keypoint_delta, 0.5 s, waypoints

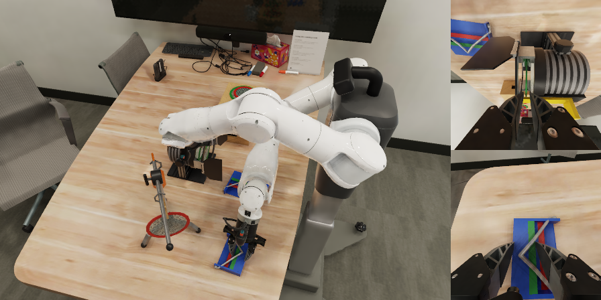R 51 1015 480, -17 89 -43, -93 0 37, 42. L -107 833 859, 18 79 59, -96 1 28, 11. Camera 1042, 0 71 70, 100 0 0

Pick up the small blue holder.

R496467527490499507527493474 L500500500504499499496500501
